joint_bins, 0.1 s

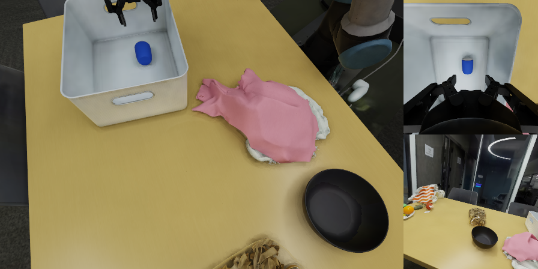R joints -225 -69 85 -106 -90 73, 544 -349 154, 1 -1 -100, -89 46 -1, 74. Camera 783 186 552, -30 -34 -89, -75 66 0

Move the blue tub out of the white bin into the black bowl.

128 131 129 124 128 128 222
